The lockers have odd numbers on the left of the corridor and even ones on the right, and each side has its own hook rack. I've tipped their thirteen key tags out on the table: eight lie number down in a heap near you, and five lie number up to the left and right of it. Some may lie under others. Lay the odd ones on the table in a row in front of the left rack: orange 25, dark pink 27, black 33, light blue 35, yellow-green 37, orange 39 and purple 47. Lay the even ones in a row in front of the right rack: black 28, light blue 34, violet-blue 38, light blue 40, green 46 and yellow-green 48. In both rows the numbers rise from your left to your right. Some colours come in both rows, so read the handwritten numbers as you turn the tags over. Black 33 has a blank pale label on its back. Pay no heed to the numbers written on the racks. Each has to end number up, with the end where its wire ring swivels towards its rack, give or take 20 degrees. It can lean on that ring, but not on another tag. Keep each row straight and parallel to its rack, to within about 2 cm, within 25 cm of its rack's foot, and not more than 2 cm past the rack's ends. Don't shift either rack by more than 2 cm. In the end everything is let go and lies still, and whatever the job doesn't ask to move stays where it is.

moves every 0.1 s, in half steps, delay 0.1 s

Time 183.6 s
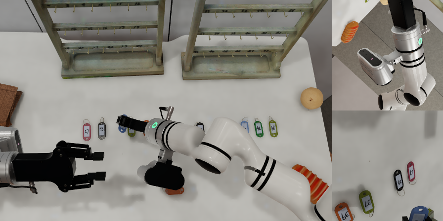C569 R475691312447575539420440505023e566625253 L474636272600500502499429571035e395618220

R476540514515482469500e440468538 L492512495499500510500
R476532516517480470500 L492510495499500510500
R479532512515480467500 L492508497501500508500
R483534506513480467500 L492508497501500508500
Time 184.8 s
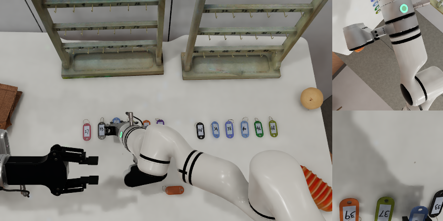C569 R470712316468584544406476476023e539618258 L471639271600510502505429571035e391615218

R500510496e491490505
R498506496500500500514e493488507
R502500504500500498508
R502500504
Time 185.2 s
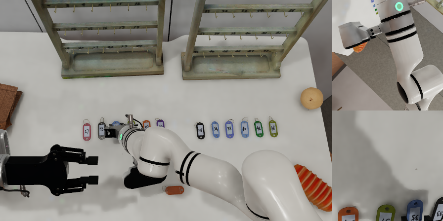C569 R469714316468584544406476477029e538617259 L471639271599510502505430571035e391615218

R502500500
R500496498
R500490498
R508472497500496496500
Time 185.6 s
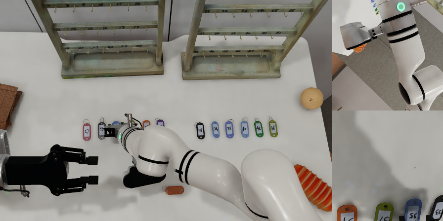C569 R469713316468584544406476477031e538616259 L471639271599510502505430571035e391615218

R511456491501492494500
R526452479501486488505e538452538
R538456464502480484505e540448538
R540458462502478484500
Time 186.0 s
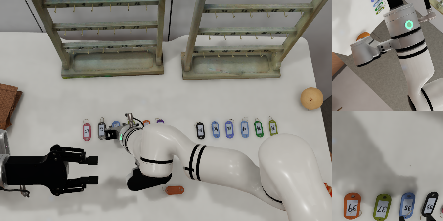C569 R472705311469586541407481469034e543611264 L471639271599510502505430571035e391615218

R543466458500478484500
R545476450500476482500
R538484462500480484500
R538488460500478484500
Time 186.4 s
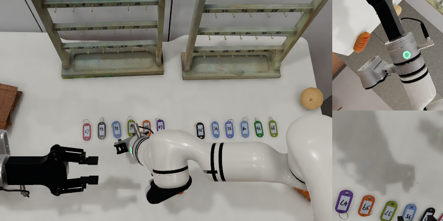C569 R479699301473589536411491455035e550603269 L471639271599510502505430571035e391615218

R543490452500472482500e525486507
R529494469499480486500e520500500
R527498471497482488500
R532498459498474484500
